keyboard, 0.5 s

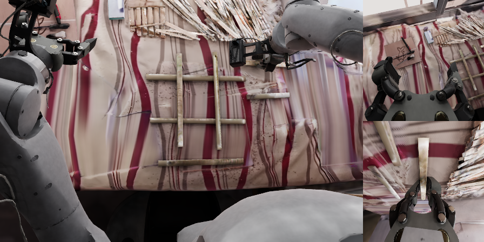R 358 840 334, 0 100 0, 0 0 100, 15. L -149 635 296, 19 60 77, 97 -1 -23, 121. Camera 852, 15 97 18, 99 -15 0

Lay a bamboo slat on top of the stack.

R> r40 x15
